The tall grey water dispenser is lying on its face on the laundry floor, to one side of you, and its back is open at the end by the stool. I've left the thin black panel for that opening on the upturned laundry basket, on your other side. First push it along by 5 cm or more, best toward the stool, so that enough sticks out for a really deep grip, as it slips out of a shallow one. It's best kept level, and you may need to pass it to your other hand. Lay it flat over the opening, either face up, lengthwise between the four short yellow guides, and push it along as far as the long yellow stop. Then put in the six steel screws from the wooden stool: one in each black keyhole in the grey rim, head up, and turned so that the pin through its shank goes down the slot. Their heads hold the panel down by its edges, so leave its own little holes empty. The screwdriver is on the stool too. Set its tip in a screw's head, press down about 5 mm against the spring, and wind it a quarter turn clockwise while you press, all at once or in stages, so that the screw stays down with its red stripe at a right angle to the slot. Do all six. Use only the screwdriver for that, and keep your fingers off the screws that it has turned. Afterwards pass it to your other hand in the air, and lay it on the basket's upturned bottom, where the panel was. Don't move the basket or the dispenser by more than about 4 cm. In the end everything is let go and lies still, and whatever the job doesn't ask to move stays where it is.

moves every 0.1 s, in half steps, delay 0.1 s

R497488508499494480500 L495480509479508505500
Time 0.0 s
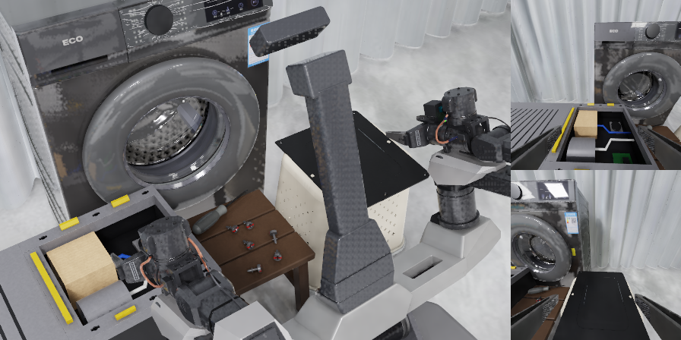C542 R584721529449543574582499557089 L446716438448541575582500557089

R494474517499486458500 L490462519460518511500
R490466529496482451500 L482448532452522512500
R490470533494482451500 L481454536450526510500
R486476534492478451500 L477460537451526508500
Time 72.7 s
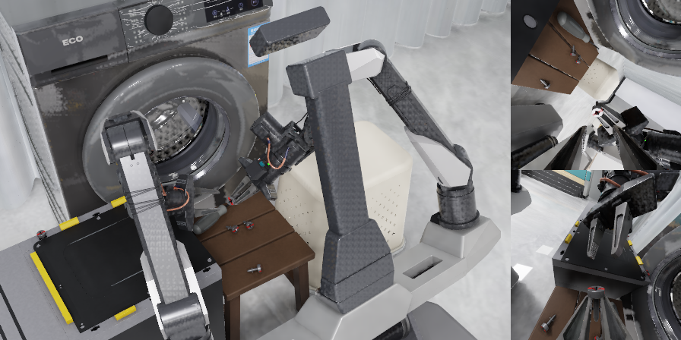C542 R486753500429566478444465575004 L480744493580541544501425567027

R499496496
hold
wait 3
L507510509500502502500
L512516518501504504500
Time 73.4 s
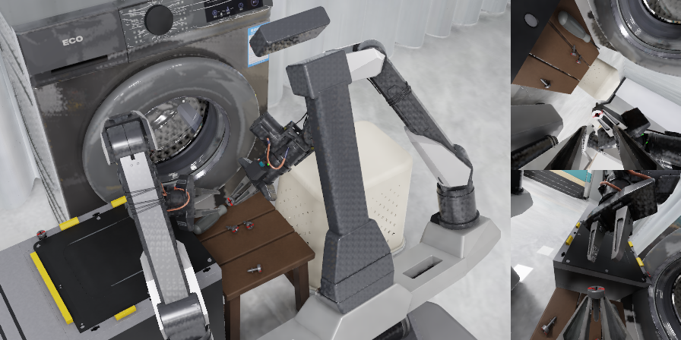C542 R486753499429566477443465575004 L481745493580542544501426567027

L510512513
L508508517504504502500
L508510517
L510510517504502502500
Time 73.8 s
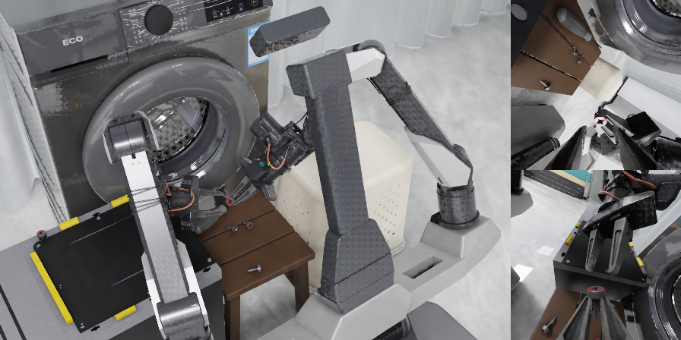C542 R486753499429566477443465575004 L482747495580543542504426568027

L505506511
L507502509
L509504511
L507504507
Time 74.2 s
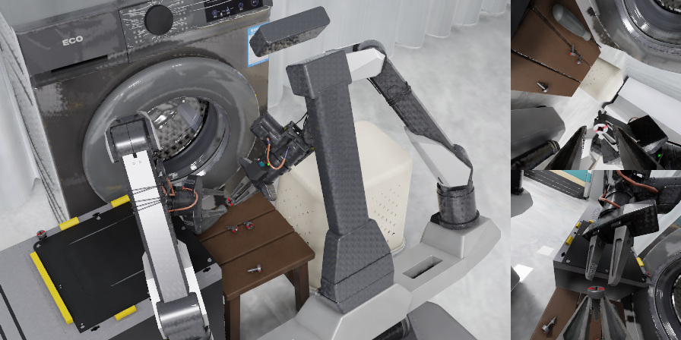C542 R486753499429566477443465575004 L484749497580543542505426567027

L507504505
L509504509
L507502507
L503500504
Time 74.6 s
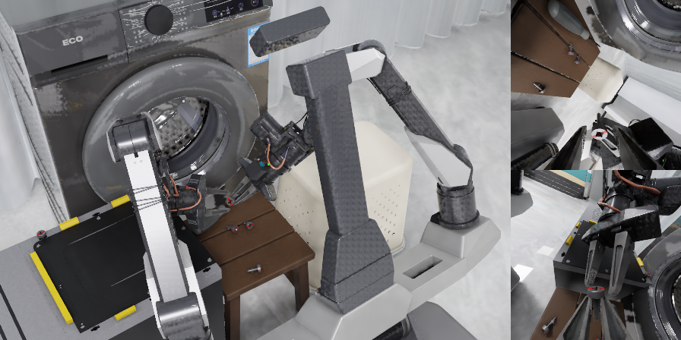C542 R486753499429566477443465575004 L486750498580543542505426567027

hold
L499498504502502500473
L500500502502502500473
L498500502500500500484
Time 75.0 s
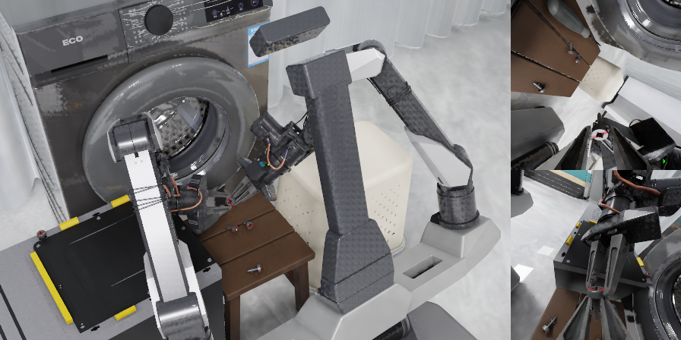C542 R486753499429566477443465575004 L486750498580543542505426567017

L498500502500500500485
L498500502502500500485
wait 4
R500500500500500500517
R500500500500500500517
R500500502500500500512
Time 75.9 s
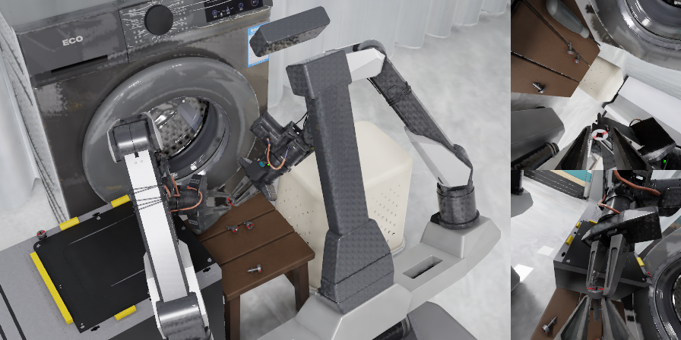C542 R486753499429566477443465575012 L486750498580543542506425566017

hold
hold
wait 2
R510492503 L487486490496496499490
R518484504 L476472483494494499490
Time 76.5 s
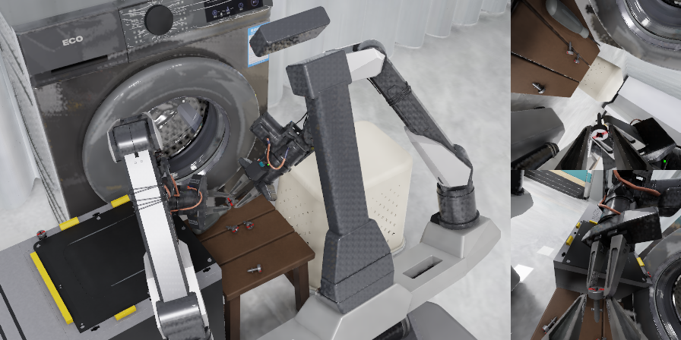C542 R486753499429566477443465575019 L486750498580543542506425566017

R541474525500504498500 L440470492484474498490
R563474542497508494500 L417478505474458495490
R578482565494516485500 L406488512470450494490
R579490577492522481500 L409492515472450496490
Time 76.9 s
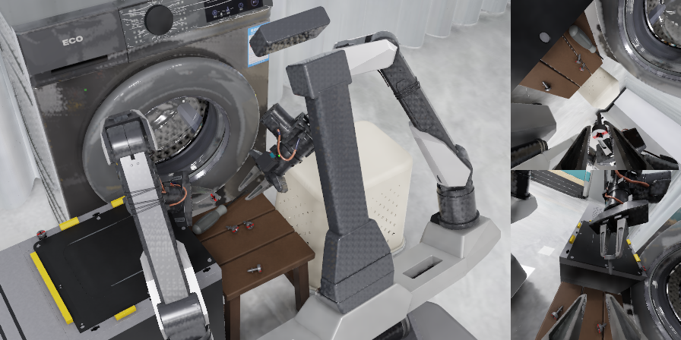C542 R494749504430568477444468577019 L475746498572547551489436576017

R580498583491524477500 L411494515472452496490
R580502585491526477500 L413496515470452494490
R578504587491526477500 L413498517470452494490
R578508585491526477500 L413498519472452496490
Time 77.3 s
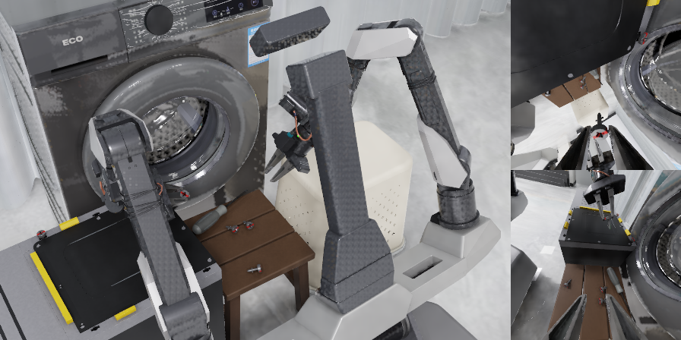C542 R510750518439577482453482586019 L458746500555557561459455579017

R576510584493526479500 L413498519472452496490
R574510586493524479500 L415500519470452494490
R568508583494522481500 L415500521470452494490
R562508581496520483500 L415502521470452496490
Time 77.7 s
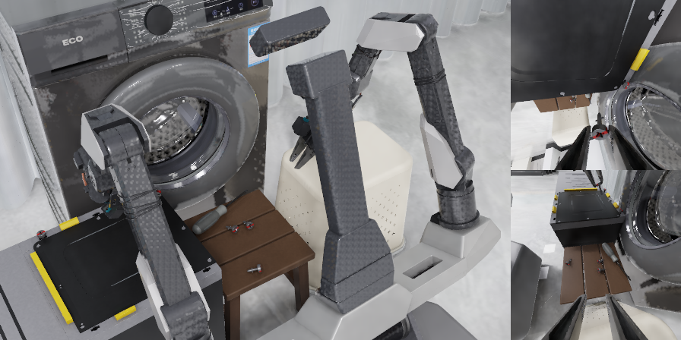C542 R524753531449584484463495593019 L444747503539567563435471570017

R547506556497514490500 L415506519470452496490
R531504540497510494500 L415508519470452494490
R514502518499504496500 L413510519470452494490
R505500511 L413514519470452494490
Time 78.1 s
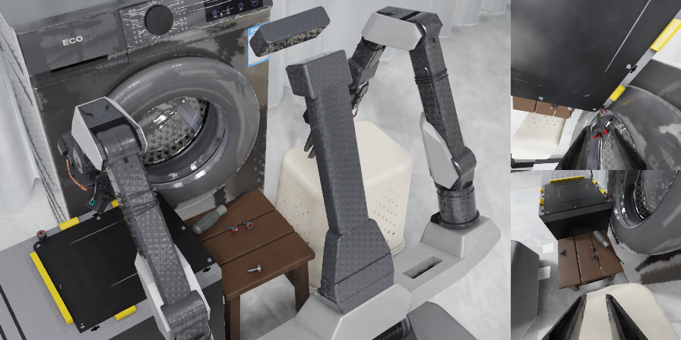C542 R533754542454588487472500596019 L425748507518581556411490544017

L411522519470452494490
L409528519470452494490
L432540509480470495490
L459550503492488499490
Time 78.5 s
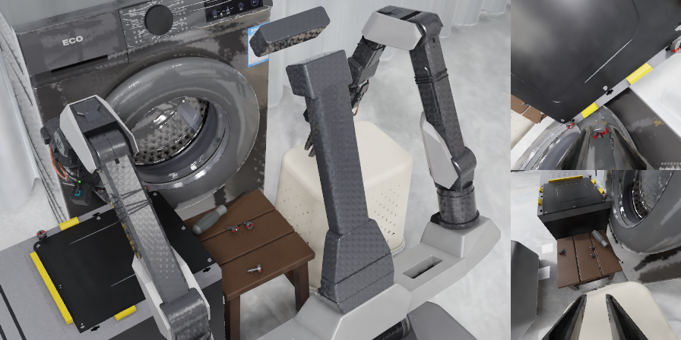C542 R534754543455588487473500596019 L409752510506590543401499515017

L483544494496496498490
L491530495
L493518495
L495512495
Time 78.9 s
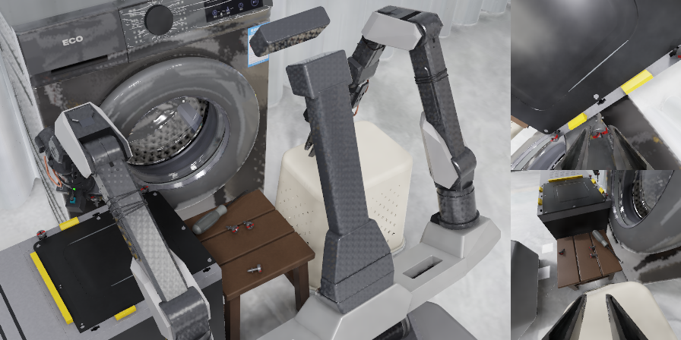C542 R534754543455588487473500596019 L405759510505591541401500512017

L497508496
L499506496
L499502496
L498502498
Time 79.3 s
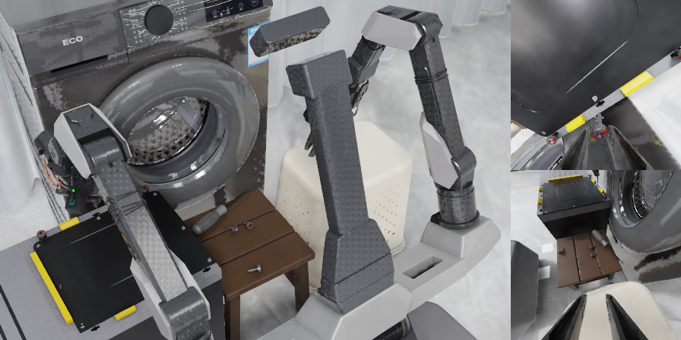C542 R534754543455588487473500596019 L404760510505591541401500511017

hold
L501504496496498501490
L501506492494498503490
L503510494
L502514496
L502516496
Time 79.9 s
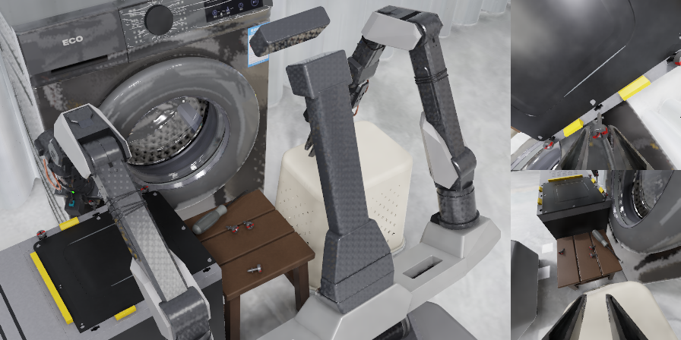C542 R534754543455588487473500596019 L404761509503592539401499511017

L501516496
L501514496
L498514498
L500514498
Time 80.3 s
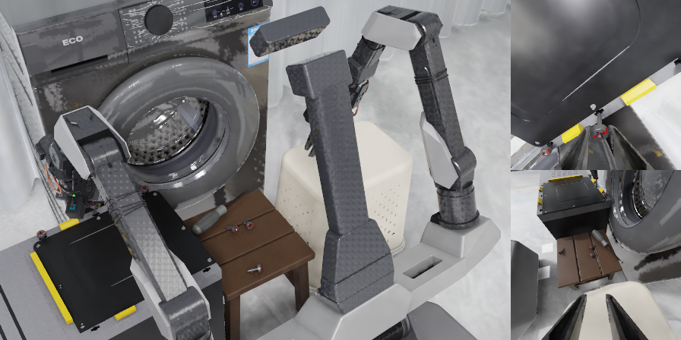C542 R534754543455588487473500596019 L404763509503592539401499511017

L500514498
L500516500
L500518500
L500514498
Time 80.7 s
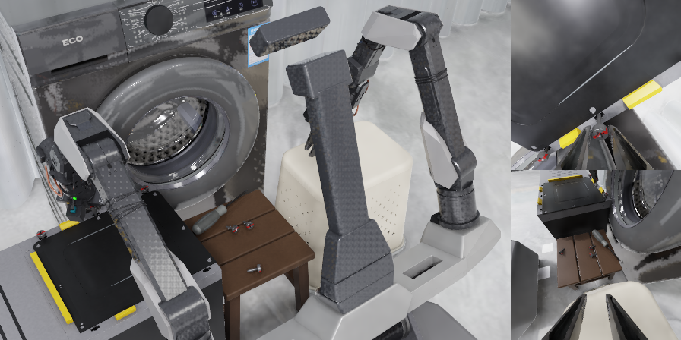C542 R534754543455588487473500596019 L404766509503592539401499511017

L500512500
L500514500
L500512500
L500506500
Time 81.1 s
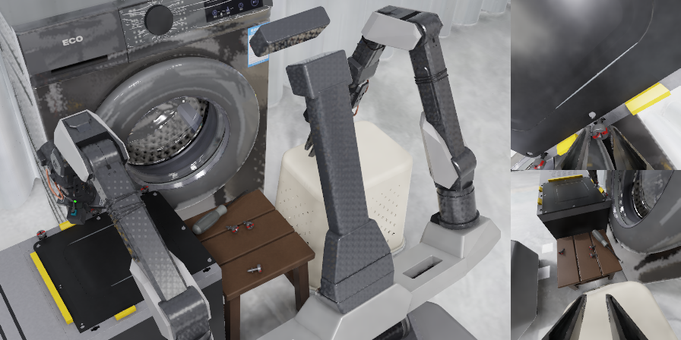C542 R534754543455588487473500596019 L404768509504592539401500511017

hold
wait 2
L500500500498498500514
L500502500498498500512
L502502498500500500509
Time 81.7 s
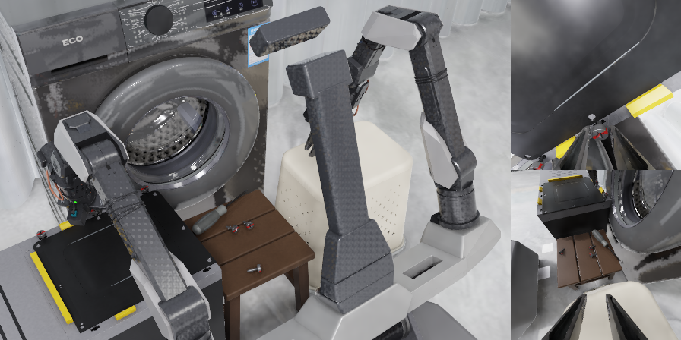C542 R534754543455588487473500596019 L403769508503592538401499510022

hold
hold
hold
hold
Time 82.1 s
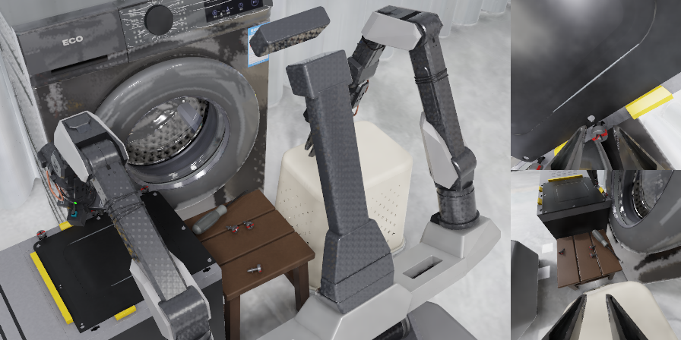C542 R534754543455588487473500596019 L403769508503592538401499510027

hold
L497480492
L492462481500498498500
L519440480497512510500
L546430484495526520500
L583446501495538526500
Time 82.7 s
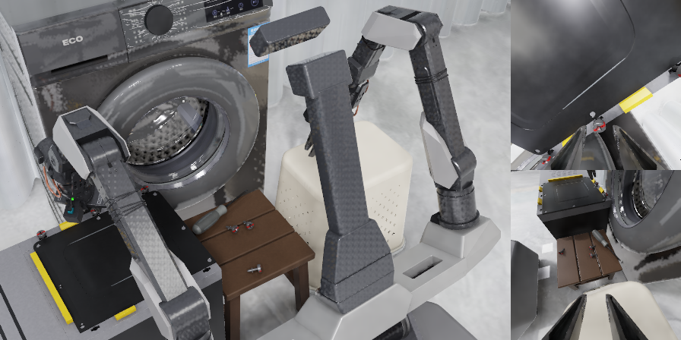C542 R534754543455588487473500596019 L405762505501593536401496515027

L595466512494544530500
L601488517492548529500
L601496517490548529500
L596500518492548529500
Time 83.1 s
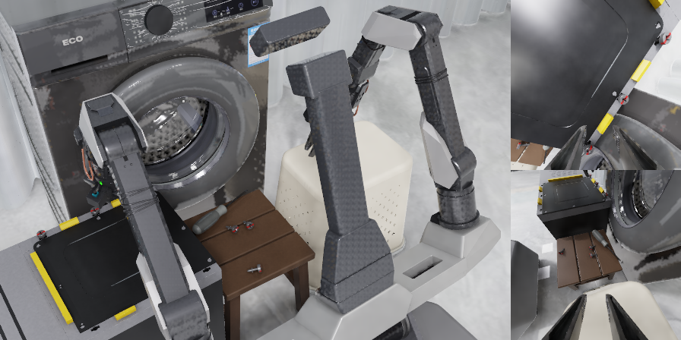C542 R534754543455588487473500596019 L421756507491595532413477544027

L596504518492548529500
L595510514492548529500
L597514514492548529500
L595518512490546529500
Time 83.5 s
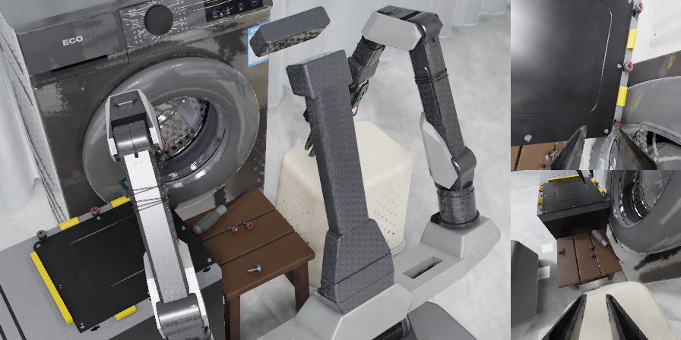C542 R534754543455588487473500596019 L438757510480593531439464570027

L595524510490548529500
L594528508490548529500
L592532506490548529500
L592534504490548529500
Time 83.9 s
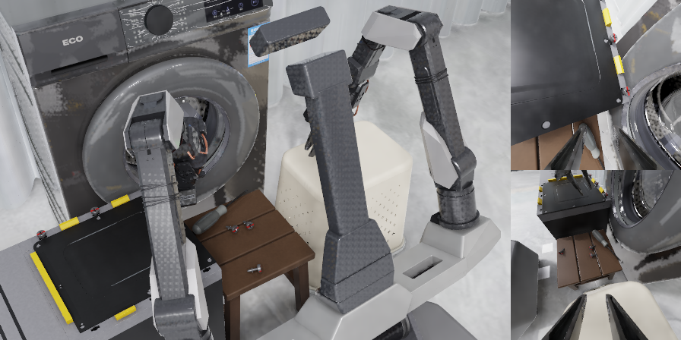C542 R534754543455588487473500596019 L454761512470589533473459587027

L591538502490546529500
L589542499488546531500
L589544497488548531500
L587546495490548529500
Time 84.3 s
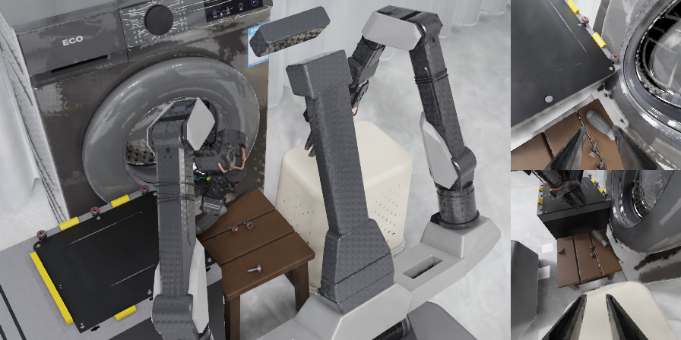C542 R534754543455588487473500596019 L470767513461584538511464593027

L587548495490546529500
L584554493490546531500
L583556495490546531500
L581558496492546531500
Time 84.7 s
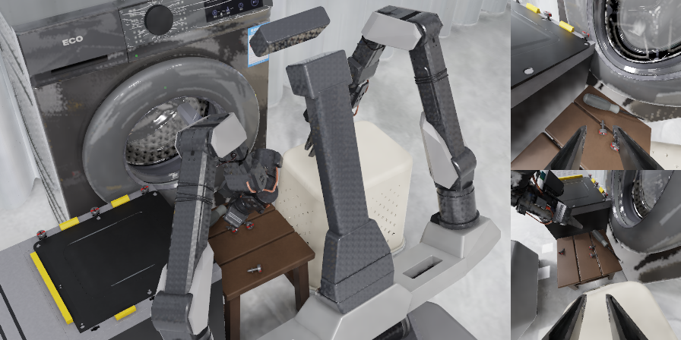C542 R534754543455588487473500596019 L486776513457578545547477585027

L581560498492546531500
L574570501492544529500
L570578505490544529500
L534564514494526517500
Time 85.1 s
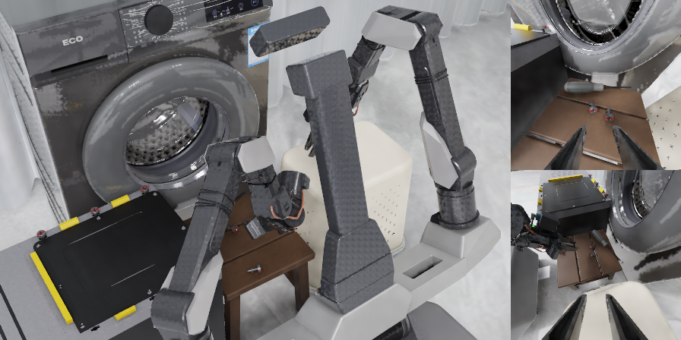C542 R534754543455588487473500596019 L500787513457572555576496565027

L503548525499510506500
L488524529
L481514524
L488508513
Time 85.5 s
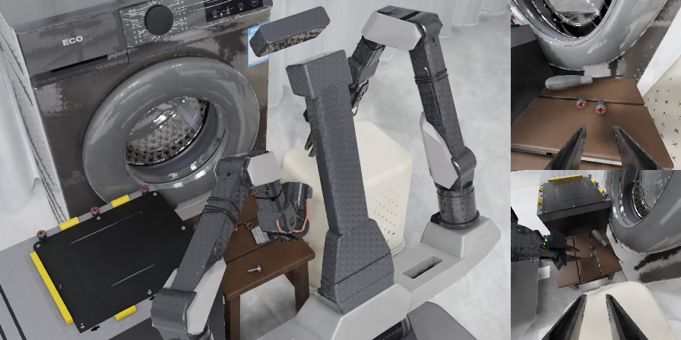C542 R534754543455588487473500596019 L502795517458570557581501558027

L493506509
L495504507
L497502506
L498500504
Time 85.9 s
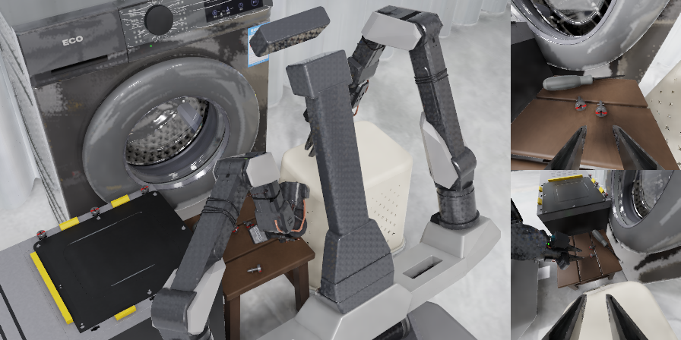C542 R534754543455588487473500596019 L501796518458570557581501558027

L498500504
hold
hold
hold
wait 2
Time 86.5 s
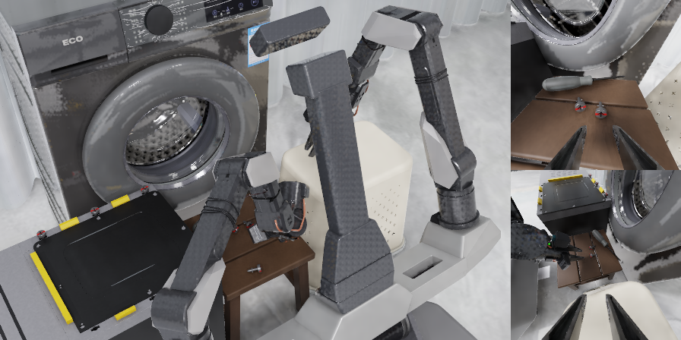C542 R534754543455588487473500596019 L501796518458570558581501559027

hold
L495508511
L489514521
L488512515
L490512513500500502500
L494510513
